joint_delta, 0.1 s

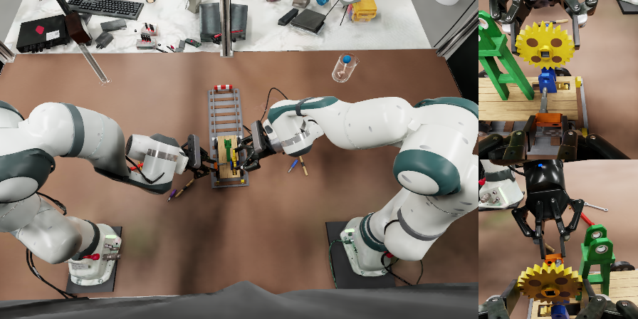R joints 56 11 -6 -139 108 141 -137, 284 -21 142, -10 81 -57, 99 6 -10, 75. L joints -37 9 -20 -143 -125 160 153, 274 71 104, 7 -71 -70, -100 -7 -3, 33. Camera -154 -9 1117, 41 -2 -91, -3 -100 2

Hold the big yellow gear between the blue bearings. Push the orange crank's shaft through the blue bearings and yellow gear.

R476542492518482434520461 L510506490511633500344467
